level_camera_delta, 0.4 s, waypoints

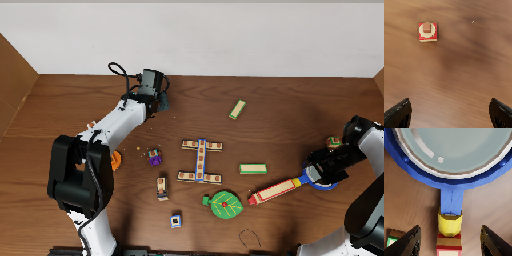R 379 684 205, -22 97 -7, 36 2 -93, 48. L -159 642 477, -12 78 62, 98 -1 20, 63. Camera 754, -2 87 49, 100 2 0

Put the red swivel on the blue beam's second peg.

R500500500500500500501 L450566578510495503501
